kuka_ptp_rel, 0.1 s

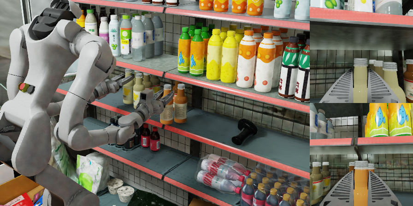R joints -88 4 -6 -113 -7 24 1, 496 -148 172, 98 9 17, 9 -100 0, 40. L joints 75 -2 0 -106 1 -19 -8, 575 186 171, 98 -11 17, -11 -99 0, 40. Camera -917 -1224 822, 72 59 -37, 64 -77 0

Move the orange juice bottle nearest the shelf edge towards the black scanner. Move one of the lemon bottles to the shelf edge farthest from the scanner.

R: PTP_REL {A1 0.03, A2 -0.46, A3 -0.15, A4 0.00, A5 0.14, A6 -0.01, A7 -0.36}
R: GRIP(36.8)
L: GRIP(36.5)
